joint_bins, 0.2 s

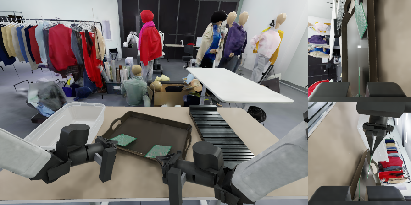R joints 47 117 47 54 -15 -76, 346 -23 57, 44 86 -27, 40 8 91, 1. L joints -30 109 44 40 16 88, 422 154 62, 61 -68 -40, -38 18 -91, 1. Camera -16 17 477, 89 -4 -46, -3 -100 3

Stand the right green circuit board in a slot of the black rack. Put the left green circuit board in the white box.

128 117 131 115 128 128 0 128 118 133 114 128 128 0
